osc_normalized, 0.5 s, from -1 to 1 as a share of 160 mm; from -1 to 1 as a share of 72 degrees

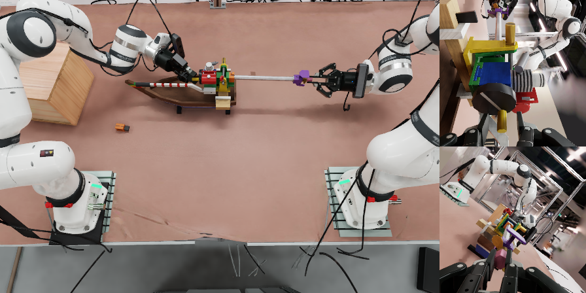R 393 -357 166, 3 100 8, 82 -7 57, 17. L 407 97 172, -63 -78 4, 2 4 100, 40. Camera -225 8 1027, 37 -1 -93, -2 -100 0

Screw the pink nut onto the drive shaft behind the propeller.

[-0.002, 0.000, -0.001, 0.000, 0.000, 0.000, 0.99, 0.000, 0.000, 0.000, 0.000, 0.000, 0.000, 0.10]
